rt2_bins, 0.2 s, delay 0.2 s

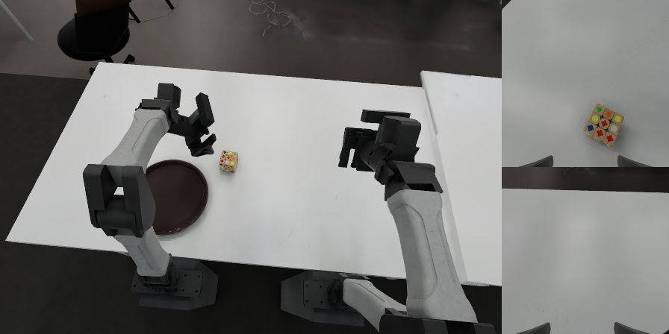R 336 -251 229, 74 -1 -67, 0 -100 1, 73. L 413 179 128, 28 -66 -70, -94 -35 -4, 74. Camera -22 20 820, 46 2 -89, 8 -100 2

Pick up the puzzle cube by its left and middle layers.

0 128 128 128 128 128 128 2 128 127 122 129 129 114 0
